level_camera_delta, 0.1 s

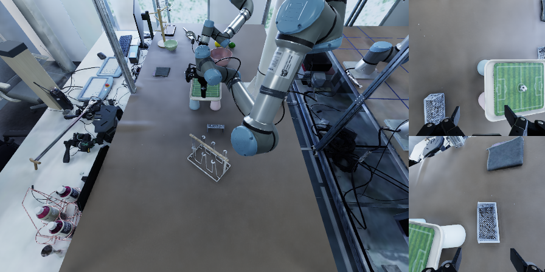R -59 908 1376, -30 86 -42, -6 42 91, 88. L -6 798 916, 2 98 20, 6 -20 98, 88. Camera 1004, -1 81 58, 100 1 0

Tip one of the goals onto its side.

R500500507500499501500 L500500500500500500500
